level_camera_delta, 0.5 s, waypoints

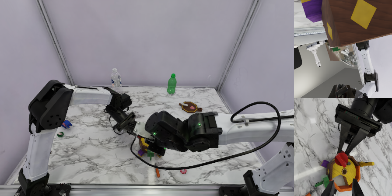R 9 457 322, -48 68 56, 34 -44 83, 21. L -33 524 374, 72 32 -61, 69 -26 68, 13. Camera 659, 1 64 77, 100 -1 0

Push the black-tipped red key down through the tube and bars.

R497504502500497499499 L499501502500500500487
